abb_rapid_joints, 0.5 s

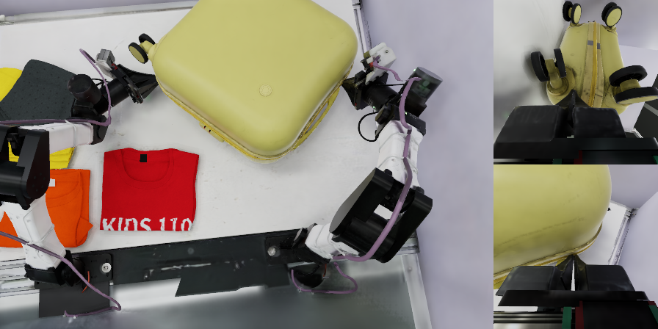R joints -37 99 63 -8 -55 -38, 405 -446 130, 82 41 -40, 45 -90 -1, 0. L joints -14 134 69 56 40 -89, 491 44 81, 58 -80 -12, 14 -5 99, 0. Camera 66 -159 885, 20 -2 -98, -10 -100 0
T_ROB_R: MoveAbsJ [-36.8,98.8,62.9,-8.4,-54.7,-37.5], vmax, fine, tool0;
T_ROB_R: g_MoveTo 0.0;
T_ROB_L: MoveAbsJ [-14.4,133.9,68.5,56.2,39.8,-89.3], vmax, fine, tool0;
T_ROB_L: g_MoveTo 0.0;

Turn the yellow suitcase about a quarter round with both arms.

T_ROB_R: MoveAbsJ [-36.5,98.7,64.5,-9.4,-58.3,-38.3], vmax, fine, tool0;
T_ROB_L: MoveAbsJ [-16.1,130.9,68.8,59.3,41.5,-89.4], vmax, fine, tool0;
